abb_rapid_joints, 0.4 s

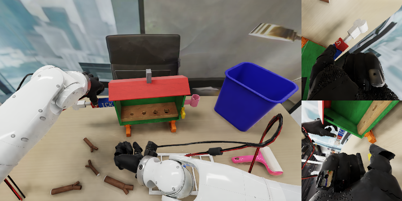R joints -48 -59 3 -98 -147 -12 3, 422 88 102, 89 3 -46, 5 -100 2, 40, tips -29 -127 206, -23 -172 201, -21 -125 110, -6 -125 109, 8 -117 98. L joints 53 -59 -58 -88 75 -7 -55, 585 236 186, 1 3 -100, 99 13 1, 43, tips -24 116 208, -10 170 203, -19 123 108, -9 124 94, 8 116 92. Camera 166 -8 612, 69 1 -72, 1 -100 0
T_ROB_R: MoveAbsJ [-48.3,-59.5,3.3,-97.7,-147.4,-11.6,3.3], vmax, fine, tool0;
T_ROB_R: g_MoveTo 39.6;
T_ROB_R: Set_thumb [-29.5,-127.1,205.7];
T_ROB_R: Set_index [-22.6,-171.7,200.6];
T_ROB_R: Set_middle [-20.9,-124.9,110.5];
T_ROB_R: Set_ring [-5.8,-125.1,109.4];
T_ROB_R: Set_little [8.0,-117.4,98.2];
T_ROB_L: MoveAbsJ [52.9,-59.1,-57.7,-88.3,74.8,-7.3,-54.6], vmax, fine, tool0;
T_ROB_L: g_MoveTo 43.3;
T_ROB_L: Set_thumb [-24.0,115.7,208.2];
T_ROB_L: Set_index [-10.1,169.8,202.5];
T_ROB_L: Set_middle [-19.3,123.0,108.0];
T_ROB_L: Set_ring [-9.0,124.1,93.6];
T_ROB_L: Set_little [7.6,115.6,92.4];

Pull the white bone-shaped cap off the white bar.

T_ROB_R: MoveAbsJ [-47.5,-58.5,3.9,-98.6,-147.4,-11.3,3.5], vmax, fine, tool0;
T_ROB_R: g_MoveTo 43.9;
T_ROB_R: Set_thumb [-29.2,-127.4,205.6];
T_ROB_R: Set_index [-22.1,-171.0,200.4];
T_ROB_L: g_MoveTo 46.1;
T_ROB_L: Set_thumb [-23.5,116.0,208.2];
T_ROB_L: Set_index [-9.7,169.3,202.3];
